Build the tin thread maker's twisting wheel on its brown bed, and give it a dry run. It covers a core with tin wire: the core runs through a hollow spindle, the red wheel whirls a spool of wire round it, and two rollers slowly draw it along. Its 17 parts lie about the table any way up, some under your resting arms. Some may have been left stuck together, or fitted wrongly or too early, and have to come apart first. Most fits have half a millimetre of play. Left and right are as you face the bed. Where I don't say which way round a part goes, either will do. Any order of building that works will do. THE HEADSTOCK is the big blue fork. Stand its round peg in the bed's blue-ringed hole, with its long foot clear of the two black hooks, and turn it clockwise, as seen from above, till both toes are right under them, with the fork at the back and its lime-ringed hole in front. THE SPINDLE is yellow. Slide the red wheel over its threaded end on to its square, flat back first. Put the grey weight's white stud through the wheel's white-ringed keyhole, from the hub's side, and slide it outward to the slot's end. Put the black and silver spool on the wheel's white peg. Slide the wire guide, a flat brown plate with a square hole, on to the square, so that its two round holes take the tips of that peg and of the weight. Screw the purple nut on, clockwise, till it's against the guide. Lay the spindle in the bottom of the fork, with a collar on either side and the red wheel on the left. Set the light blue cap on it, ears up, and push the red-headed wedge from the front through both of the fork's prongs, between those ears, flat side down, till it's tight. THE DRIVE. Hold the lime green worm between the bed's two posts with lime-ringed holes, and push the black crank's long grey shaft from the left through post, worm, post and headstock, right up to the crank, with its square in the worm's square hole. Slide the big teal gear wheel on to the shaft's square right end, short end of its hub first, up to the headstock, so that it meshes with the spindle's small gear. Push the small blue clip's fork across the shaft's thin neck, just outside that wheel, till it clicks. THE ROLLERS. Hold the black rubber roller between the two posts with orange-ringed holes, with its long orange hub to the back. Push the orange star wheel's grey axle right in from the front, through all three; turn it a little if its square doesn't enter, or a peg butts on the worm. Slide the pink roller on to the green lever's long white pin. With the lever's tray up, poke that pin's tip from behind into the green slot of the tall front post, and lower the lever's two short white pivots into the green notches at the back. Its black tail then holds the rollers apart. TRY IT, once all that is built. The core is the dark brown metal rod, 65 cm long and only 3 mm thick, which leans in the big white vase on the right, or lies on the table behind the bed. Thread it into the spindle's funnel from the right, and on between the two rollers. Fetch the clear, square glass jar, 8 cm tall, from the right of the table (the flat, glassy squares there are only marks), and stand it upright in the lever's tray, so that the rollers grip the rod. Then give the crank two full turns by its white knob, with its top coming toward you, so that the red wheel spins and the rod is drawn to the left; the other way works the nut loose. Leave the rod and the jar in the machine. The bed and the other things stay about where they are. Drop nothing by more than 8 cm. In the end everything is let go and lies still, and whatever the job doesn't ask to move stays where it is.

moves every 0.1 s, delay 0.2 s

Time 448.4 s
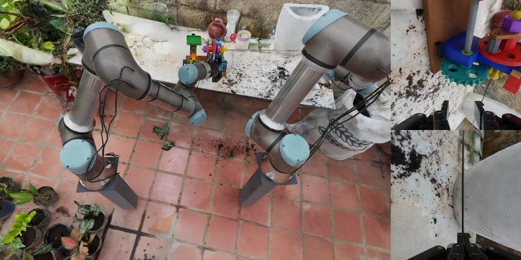C561 R672708499494569572499428569003 L548706463560547565495421561040

R484500499
R484499499
R484499499
R484499500
R483500500
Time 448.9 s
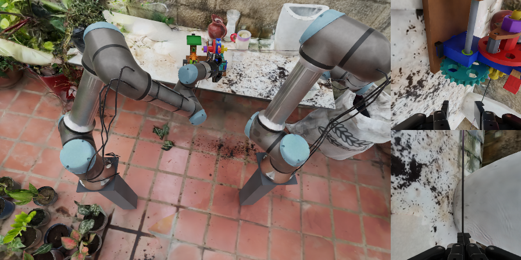C561 R667708498494569572499428569003 L548706463560547565495421561040

R483500500
R483500500
R484500499
R484499499
R484499499
